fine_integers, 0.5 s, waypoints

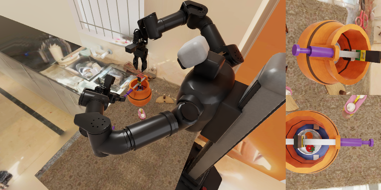R 463 -48 323, -1 12 -99, 100 7 0, 43. L 449 157 222, 8 -72 -69, -99 -14 3, 42. Camera -93 565 987, 43 -50 -75, -76 -65 0
46318,-4781,32306,-20754,-22318,-1224,4302,44906,15679,22225,18842,-16180,7688,4200

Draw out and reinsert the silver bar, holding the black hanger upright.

46329,-4772,32308,-20741,-22324,-1218,4364,45054,12965,24022,17091,-15873,8922,4173
